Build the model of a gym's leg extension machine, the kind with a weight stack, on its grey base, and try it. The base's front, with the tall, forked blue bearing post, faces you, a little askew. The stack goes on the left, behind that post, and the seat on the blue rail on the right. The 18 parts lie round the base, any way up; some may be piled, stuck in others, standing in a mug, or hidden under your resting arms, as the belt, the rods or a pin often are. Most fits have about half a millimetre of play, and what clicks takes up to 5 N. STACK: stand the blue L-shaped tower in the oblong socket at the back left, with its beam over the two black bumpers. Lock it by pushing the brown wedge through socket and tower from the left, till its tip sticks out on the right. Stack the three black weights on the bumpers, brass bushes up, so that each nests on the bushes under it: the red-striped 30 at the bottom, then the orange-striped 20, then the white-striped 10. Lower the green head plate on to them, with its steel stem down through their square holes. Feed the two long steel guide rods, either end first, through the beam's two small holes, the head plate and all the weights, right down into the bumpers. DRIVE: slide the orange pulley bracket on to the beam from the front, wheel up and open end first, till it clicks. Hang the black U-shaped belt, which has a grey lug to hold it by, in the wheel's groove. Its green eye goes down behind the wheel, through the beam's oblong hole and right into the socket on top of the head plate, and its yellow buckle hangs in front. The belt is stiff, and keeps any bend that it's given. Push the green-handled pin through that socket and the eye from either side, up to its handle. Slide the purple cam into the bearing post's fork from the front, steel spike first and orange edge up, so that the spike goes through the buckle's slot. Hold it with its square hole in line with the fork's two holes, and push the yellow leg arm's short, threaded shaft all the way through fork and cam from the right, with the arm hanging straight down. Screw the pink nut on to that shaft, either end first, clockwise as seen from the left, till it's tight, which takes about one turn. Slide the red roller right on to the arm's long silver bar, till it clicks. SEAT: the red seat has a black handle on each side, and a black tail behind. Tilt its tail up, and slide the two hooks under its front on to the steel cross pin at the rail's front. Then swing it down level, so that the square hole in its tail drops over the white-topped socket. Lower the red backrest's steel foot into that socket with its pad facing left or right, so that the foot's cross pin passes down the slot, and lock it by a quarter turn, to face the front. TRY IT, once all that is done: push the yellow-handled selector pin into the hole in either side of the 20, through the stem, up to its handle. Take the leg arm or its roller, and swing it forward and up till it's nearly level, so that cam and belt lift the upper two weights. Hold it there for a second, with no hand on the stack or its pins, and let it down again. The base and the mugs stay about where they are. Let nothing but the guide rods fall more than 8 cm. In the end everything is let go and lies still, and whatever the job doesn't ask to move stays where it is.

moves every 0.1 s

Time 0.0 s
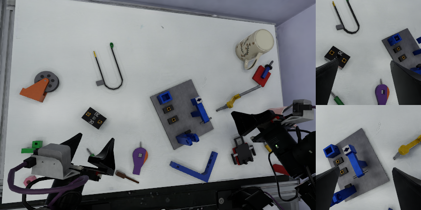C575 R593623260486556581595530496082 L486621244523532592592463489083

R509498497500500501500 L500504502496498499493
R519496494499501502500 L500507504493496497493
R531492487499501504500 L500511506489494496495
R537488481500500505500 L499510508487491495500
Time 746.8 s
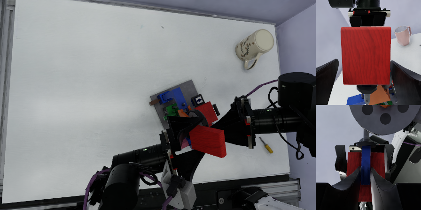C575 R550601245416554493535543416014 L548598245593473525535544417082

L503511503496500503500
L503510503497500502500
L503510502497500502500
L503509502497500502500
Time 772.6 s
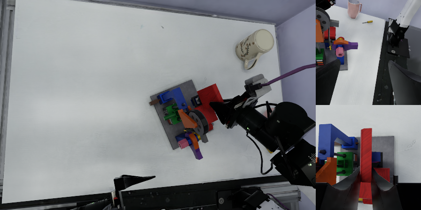C575 R571628269457559569590518541014 L523607211597495523522481404077

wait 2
R499504499
R499508499
R499511500
R499511500
R499507500
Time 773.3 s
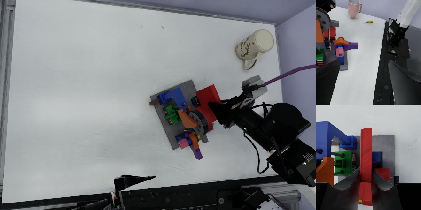C575 R571631269457559569590518541014 L523607211597495523522481404077

R499507500
R499508500
R499508500
R499509501
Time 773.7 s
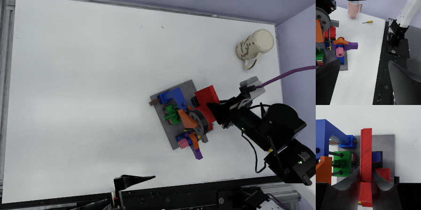C575 R571633269457559569590518541014 L523607211597495523522481404077

R499509501
R499508501
R499506501
R499504501
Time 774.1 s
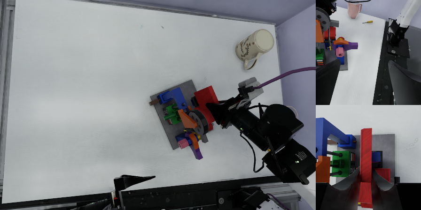C575 R571634269457558569589518541014 L523607211597495523522481404077

R499504501
R499504501
R499504501
R499503501
R499503500
R499503500
R499503500
R499503500
R499503500
R499503500
R499503501
R499503500
R500503501
R501502501499495499490
R502501501499490499490
R503501501499482499490
R502501500499476500490
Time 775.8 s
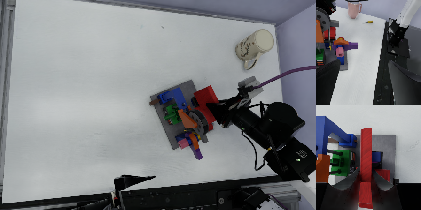C575 R571634269452558566586518547014 L523607211597495523522481404077

R502501500499471499490
R502501500500469498490
R502502499500468498490
R502502499501468498490
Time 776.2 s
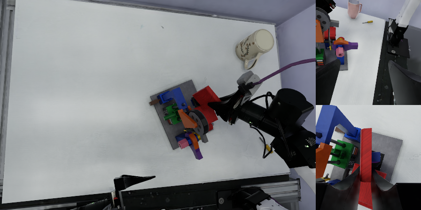C575 R572634270436559550571519568014 L523607211597495523522481404077

R502502499501469499490
R502502499501469499490
R502501499501469499490
R503501499501469499490
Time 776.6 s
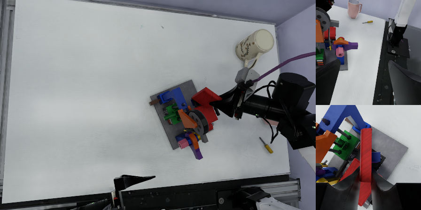C575 R572634270425559530549519585014 L523607211597495523522481404077

R503501499501470499490
R503501499502472499490
R503501499502476500490
R503501498502481500490
